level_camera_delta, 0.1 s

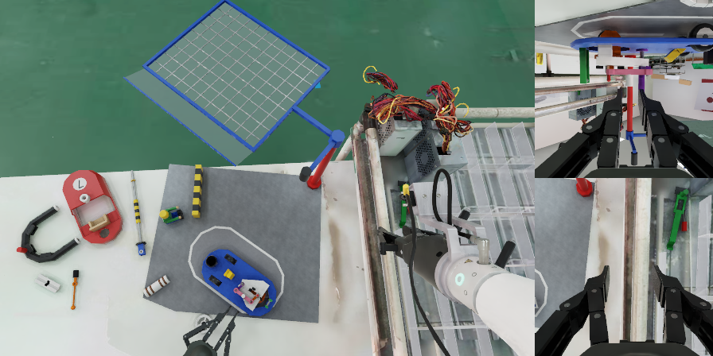R 273 626 120, 5 91 40, 100 -8 4, 44. L -53 831 -38, 53 34 77, -82 1 57, 17. Camera 918, 4 94 34, 100 -4 0

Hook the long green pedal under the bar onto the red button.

R526523512506508501493 L500500500500500500501
